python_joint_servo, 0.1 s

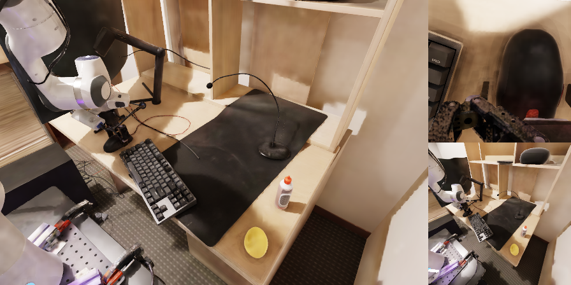R joints 23 27 8 -131 -11 158 39, 447 280 10, 0 0 -100, 1 100 0, 88. Camera 89 -464 619, 61 45 -65, 58 -81 -1
arm.servo_j([0.400, 0.469, 0.134, -2.278, -0.200, 2.751, 0.676])
arm.gripper.move(0.088)

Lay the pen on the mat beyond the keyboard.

arm.servo_j([0.377, 0.349, 0.174, -2.295, -0.156, 2.645, 0.650])
